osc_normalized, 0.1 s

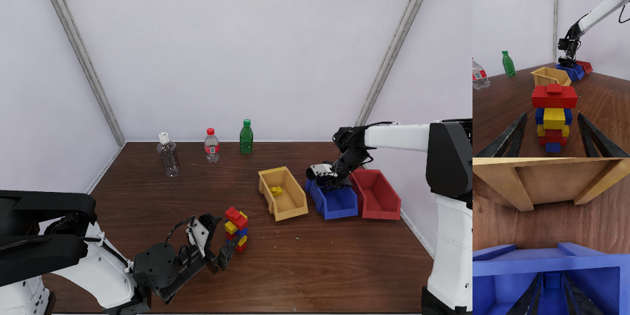R 405 -305 32, 2 36 -93, 99 14 8, 31. L 195 28 111, 70 -71 -4, -71 -71 1, 71. Camera -80 6 575, 77 0 -63, 0 -100 0

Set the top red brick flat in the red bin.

[0.001, 0.000, 0.071, 0.007, -0.032, 0.000, 0.35, 0.000, 0.000, 0.000, 0.000, 0.000, 0.000, -0.55]
